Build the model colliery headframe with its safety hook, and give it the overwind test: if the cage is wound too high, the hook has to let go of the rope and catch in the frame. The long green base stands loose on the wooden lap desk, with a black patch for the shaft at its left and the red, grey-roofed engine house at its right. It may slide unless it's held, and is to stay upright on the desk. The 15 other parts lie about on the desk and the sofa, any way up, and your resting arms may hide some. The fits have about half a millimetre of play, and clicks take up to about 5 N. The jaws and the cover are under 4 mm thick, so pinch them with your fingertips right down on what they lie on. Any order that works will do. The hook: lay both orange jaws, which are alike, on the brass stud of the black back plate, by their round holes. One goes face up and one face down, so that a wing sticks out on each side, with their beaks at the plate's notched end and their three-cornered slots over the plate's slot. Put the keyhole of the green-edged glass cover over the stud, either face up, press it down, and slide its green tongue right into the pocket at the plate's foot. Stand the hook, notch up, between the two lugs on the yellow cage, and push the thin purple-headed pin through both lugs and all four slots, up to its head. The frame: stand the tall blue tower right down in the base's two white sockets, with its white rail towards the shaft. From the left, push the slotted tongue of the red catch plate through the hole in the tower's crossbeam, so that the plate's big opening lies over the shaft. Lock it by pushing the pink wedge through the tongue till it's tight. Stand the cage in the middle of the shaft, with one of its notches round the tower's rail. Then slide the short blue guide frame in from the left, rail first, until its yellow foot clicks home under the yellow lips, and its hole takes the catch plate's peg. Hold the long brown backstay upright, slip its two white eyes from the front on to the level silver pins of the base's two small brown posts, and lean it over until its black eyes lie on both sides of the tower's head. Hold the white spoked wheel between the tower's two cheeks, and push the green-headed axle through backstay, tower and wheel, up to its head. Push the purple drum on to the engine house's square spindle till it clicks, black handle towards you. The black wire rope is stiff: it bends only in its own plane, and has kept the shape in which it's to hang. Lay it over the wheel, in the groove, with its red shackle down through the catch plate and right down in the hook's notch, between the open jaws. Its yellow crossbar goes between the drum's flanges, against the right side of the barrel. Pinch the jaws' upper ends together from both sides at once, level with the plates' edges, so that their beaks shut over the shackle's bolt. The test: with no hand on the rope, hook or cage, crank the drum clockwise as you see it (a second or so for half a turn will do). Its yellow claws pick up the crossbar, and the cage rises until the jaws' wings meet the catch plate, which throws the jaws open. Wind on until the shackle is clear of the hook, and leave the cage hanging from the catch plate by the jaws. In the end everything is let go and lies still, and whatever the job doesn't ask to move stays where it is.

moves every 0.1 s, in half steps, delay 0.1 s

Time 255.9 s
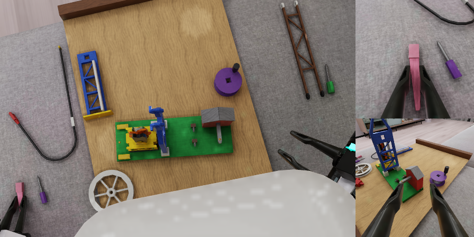C579 R542657271421526556558500581032e596608237 L417697249502552585600491503011e442641201

R500450500 L500472500
R502416502 L497442493
R502392500 L499420496
R502382502 L499402494
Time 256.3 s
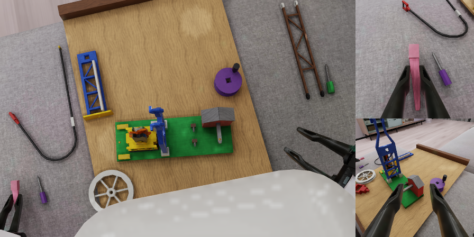C579 R542644271421526556558501581032e598600232 L418689249502552585600491503011e441638190

R502382502 L499396494
R502382500 L501394494e472438447
R500384500 L501394496e474436458
R500432500 L501440496
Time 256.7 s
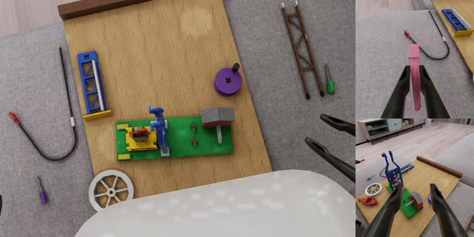C579 R543620271421526556558502581032e599585220 L417666249501552586600491504011e437628177

R500480500 L500484498
hold
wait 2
L502500502e500500502
L509498509502504498490e499504506
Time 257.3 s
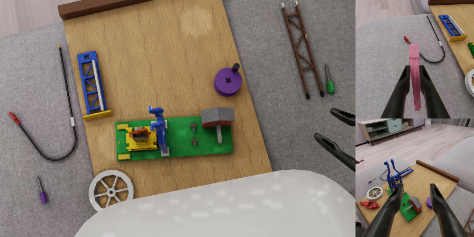C579 R543614271421526556558500581032e598582216 L418662249502552585600491503011e436625175

L521496519505508495490e499508510
L532494531507512493490e498510516
L545488539509516491490e495514521
L554482546512520490490e496516526
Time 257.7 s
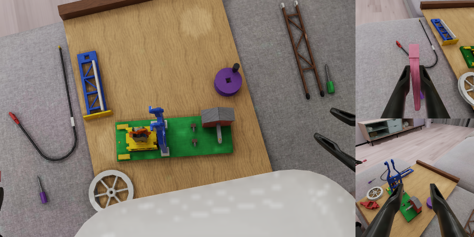C579 R543614271421526556558500581032e598582216 L423661253509549587599488496011e435626177

L563478550516524490490e495518532
L571472555518526491490e495518536
L579466554518530491490e494516542
L585458553520534491490e493514545
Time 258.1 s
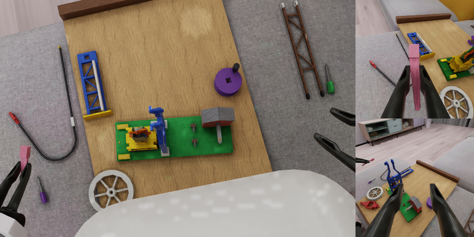C579 R543614271421526556558500581032e598582216 L437656264528538588596482478011e434630184

L590452550519538493490e493512549
L594446545521540495490e492510553
L598444537521542497490e491504557
L599440527520544499490e491500559
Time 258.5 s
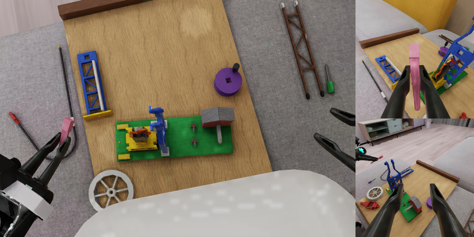C579 R543614271421526556558500581032e598582216 L456646273554524581584482450011e433632194

L599440517522544503490e493494560
L596442506521546505490e493490560
L591444498521546509490e493484562
L585448488519546511490e493478560
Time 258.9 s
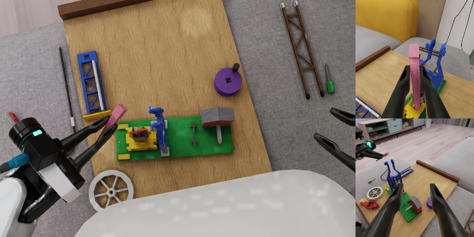C579 R543614271421526556558500581032e598582216 L476635276577516562563493423011e431631206

L578456479518546515490e494472556
L571462472517544519490e494466554
L562470467517542521490e495462550
L552478465517538521490e495460544
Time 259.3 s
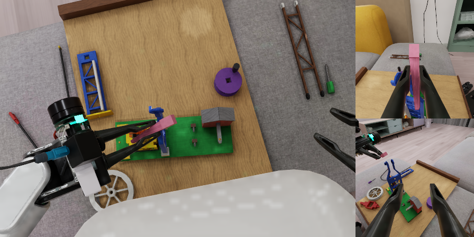C579 R543614271421526556558500581032e598582216 L493626271591519536535509407011e430625218

L542486464515536522490e496458540
L534492465514534526490e499454536
L523496467512530528490e497454532
L515500470510526526490e498454526
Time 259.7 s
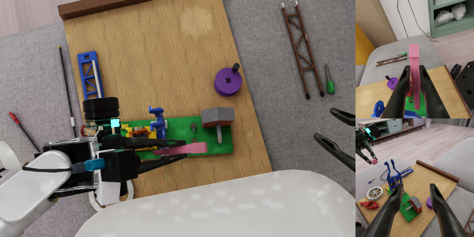C579 R543614271421526556558500581032e598582216 L501624263593533514507522403011e429616226

L508504471510524526490e499454520
L502506474510522526490e500456516
L497506479509518524490e500460512
L494508483507514521490e501462508
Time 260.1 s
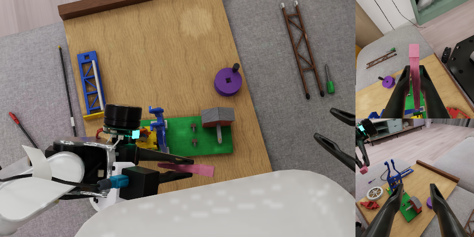C579 R543614271421526556558500581032e598582216 L503625257587549502486528405011e429607230

L492508485505512521490e499466506
L490506488505510519490e499470504
L491504491504506515490e500474502
L491504493502504510490e500480500
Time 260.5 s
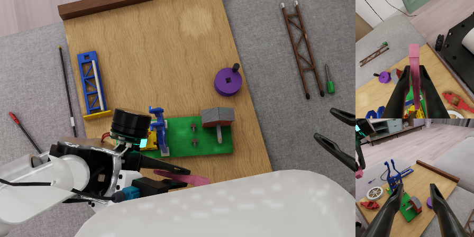C579 R543614271421526556558500581032e598582216 L501627254579561497475528407011e429601231

L492502497503504509490e500486500
L496502497503502507490e500492500
Le500496500
hold
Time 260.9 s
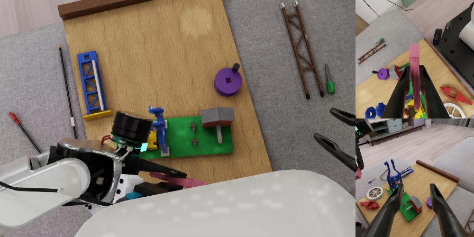C579 R543614271421526556558500581032e598582216 L500627254576565497472528408011e429598231

hold
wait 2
L506512503e503508507
L517544507e513528518
L529578506498500502490e524552526
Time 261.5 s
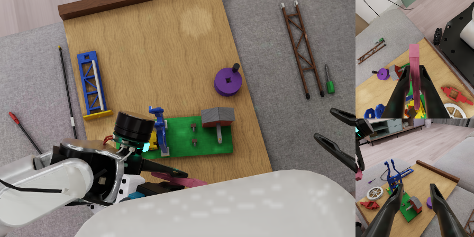C579 R543614271421526556558500581032e598582216 L501630254576565497472529409011e430600232

L541594498e532566527
L544586488498502498490e534564519
L532556487e523544509
L513524492e510520501
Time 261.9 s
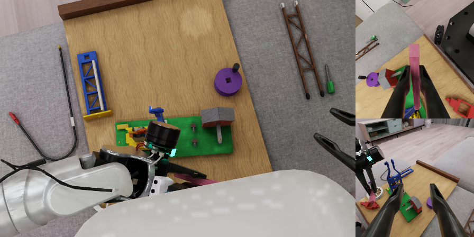C579 R543614271421526556558500581032e598582216 L508646254576565497471529409011e436610236

L502506498
hold
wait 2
R500502502e500500502
R501510504494502499500e501504506
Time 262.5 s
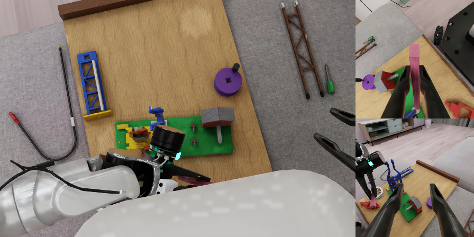C579 R542614271421526556558500581032e598582216 L509648253576565496471528409011e437612237

R502522510484502498500e504510513
R502534514476500496500e505516523
R498542516472498496500e505520531
R496550514466498495500e505526535
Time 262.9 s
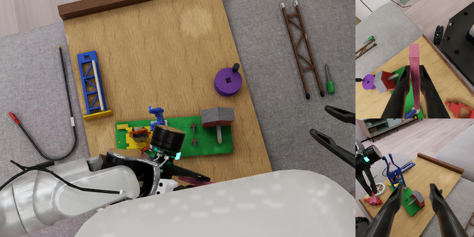C579 R543619273422534553559510580032e598585220 L509648253576565496471528409011e437613237

R492556511460496496500e504530539
R487560508456494497500e501534545
R480562501454490497500e497538548
R475562492452486499500e495542548
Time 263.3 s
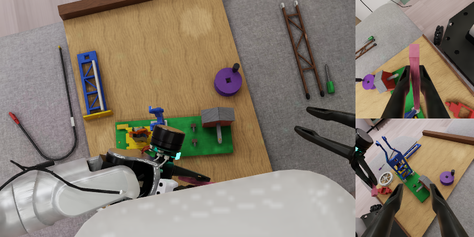C579 R541632275422551537557532576032e599591228 L509648253576565496471528409011e437613237

R470556485449482500500e489546547
R465550479449478502500e485548546
R461542474451476505500e481550546
R460536468450474507500e478550541
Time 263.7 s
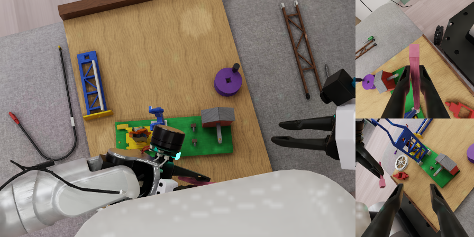C579 R534643271419559504546559566032e596601238 L509648253576565496471528409011e437613237

R459526464452470509500e472548538
R459518462456470510500e471548534
R461510462460470512500e469544530
R465504464464470513500e468542526
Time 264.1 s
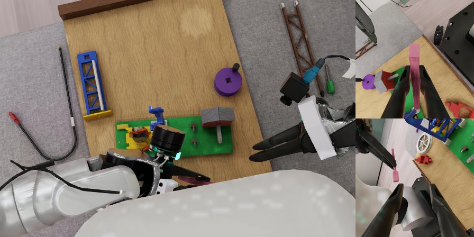C579 R526647264419549468529581550032e591610245 L509648253576565496471528409011e437613237

R471500467468472513500e468538522
R474494470474474514500e471532516
R480494475478478513500e474528512
R483494481482482511500e478522509
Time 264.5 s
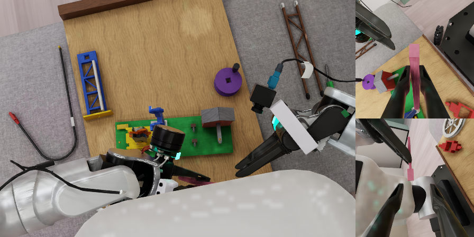C579 R520647257425531442512593535032e585618249 L509648253576565496471528409010e437613237

R488496486489488508500e483516506
R493498493493494505500e491508503
Re496504501
hold
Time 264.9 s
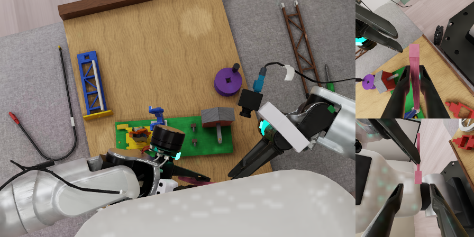C579 R518646254428523435504596528032e582620251 L509648253576565496471528409010e437613237

hold
hold
hold
R500502498500500500489
R499502496500502500489
